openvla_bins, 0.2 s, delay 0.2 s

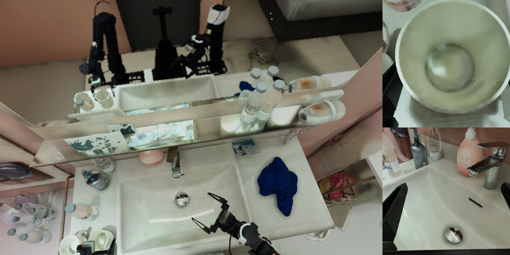R 44 295 804, -84 -46 28, 54 -75 38, 101. L -380 486 919, -4 -36 93, 100 -8 1, 96. Camera 1101, 0 -46 -89

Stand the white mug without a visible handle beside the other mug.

128 128 128 128 128 128 254 128 127 120 128 128 128 245
